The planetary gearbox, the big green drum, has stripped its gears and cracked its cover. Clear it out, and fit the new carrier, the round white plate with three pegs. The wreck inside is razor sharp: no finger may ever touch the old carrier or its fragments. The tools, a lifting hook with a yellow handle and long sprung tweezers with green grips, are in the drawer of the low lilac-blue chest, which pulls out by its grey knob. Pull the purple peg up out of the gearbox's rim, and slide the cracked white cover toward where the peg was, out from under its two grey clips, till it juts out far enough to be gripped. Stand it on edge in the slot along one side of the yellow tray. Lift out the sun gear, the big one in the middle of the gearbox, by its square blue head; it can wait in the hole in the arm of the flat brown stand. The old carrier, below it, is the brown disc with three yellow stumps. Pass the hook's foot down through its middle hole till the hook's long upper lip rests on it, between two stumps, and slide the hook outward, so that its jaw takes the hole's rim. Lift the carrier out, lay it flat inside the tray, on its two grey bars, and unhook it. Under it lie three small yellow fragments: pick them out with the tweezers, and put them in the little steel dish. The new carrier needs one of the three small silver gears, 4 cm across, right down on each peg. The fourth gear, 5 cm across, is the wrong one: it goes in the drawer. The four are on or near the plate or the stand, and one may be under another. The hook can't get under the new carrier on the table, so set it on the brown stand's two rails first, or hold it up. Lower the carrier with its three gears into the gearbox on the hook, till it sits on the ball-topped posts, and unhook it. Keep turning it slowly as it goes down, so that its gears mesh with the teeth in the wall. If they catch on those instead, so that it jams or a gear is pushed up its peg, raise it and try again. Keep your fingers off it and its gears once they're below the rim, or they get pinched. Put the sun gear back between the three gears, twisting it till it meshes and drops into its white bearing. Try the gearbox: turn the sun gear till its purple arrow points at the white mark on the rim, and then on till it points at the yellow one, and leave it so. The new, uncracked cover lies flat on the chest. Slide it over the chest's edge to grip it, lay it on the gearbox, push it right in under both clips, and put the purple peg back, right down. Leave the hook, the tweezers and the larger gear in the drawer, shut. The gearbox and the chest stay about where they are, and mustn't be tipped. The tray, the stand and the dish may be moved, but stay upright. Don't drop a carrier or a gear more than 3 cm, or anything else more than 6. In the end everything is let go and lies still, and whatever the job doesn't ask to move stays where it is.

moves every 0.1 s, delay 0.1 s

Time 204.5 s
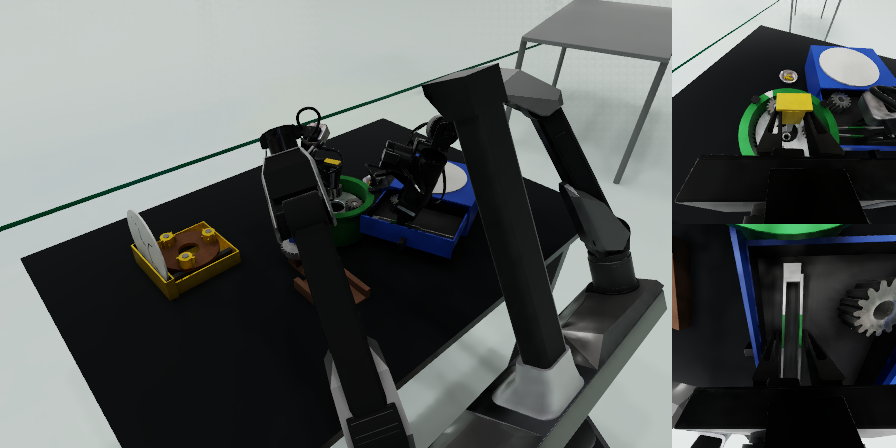C536 R531661465474596512545501589027 L495633484543537582589496455024

L502512499
L502512499
L502512499
L502512499
L501507499
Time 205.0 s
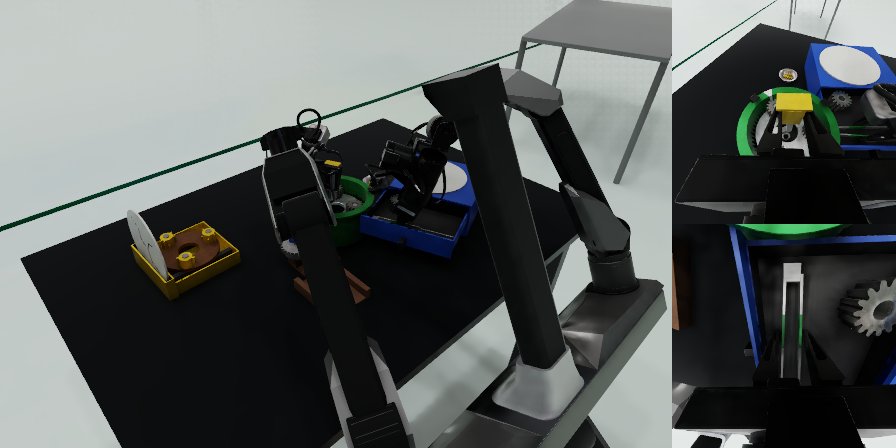C536 R531661465474596512545501589027 L495634484544538582589496454024

L501507499
L501507499
L501506499
L501506499
L501506499
L501505499
L501505499
R501501498 L500504499
L500504499
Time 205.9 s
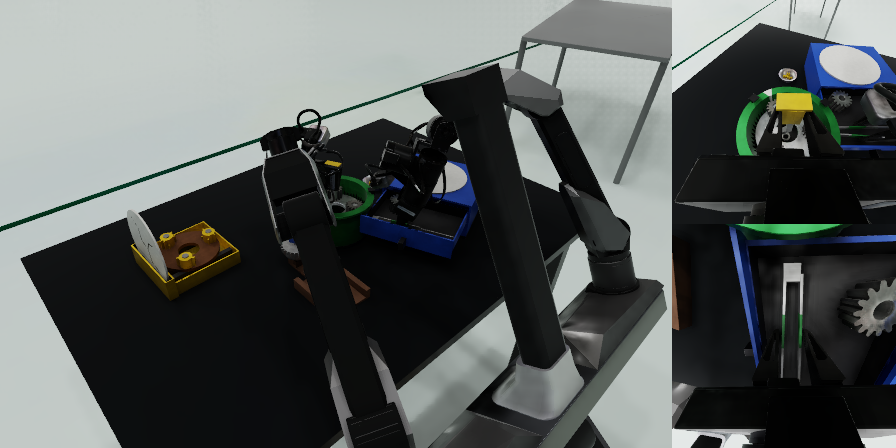C536 R531661465474596512545501589027 L495635484544538581589496454024

L500503499
L498496500
L498494500
L498494500
